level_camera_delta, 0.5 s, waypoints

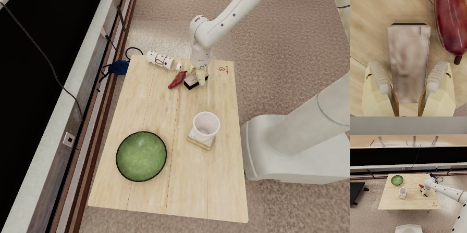R 113 666 575, 1 100 0, -58 0 81, 84. Camera 703, 0 89 46, 100 0 0

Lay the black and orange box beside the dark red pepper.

R500418501500500500501
